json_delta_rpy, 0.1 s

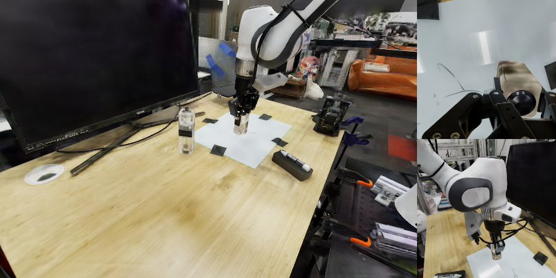R 550 -22 94, 0 -2 -100, 24 97 -2, 38. Camera 281 606 416, 46 -72 -52, -82 -57 5

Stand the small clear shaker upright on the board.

{"arm": {"position": {"x": 2.2, "y": -14.2, "z": -0.8}, "grip": 0.00}}
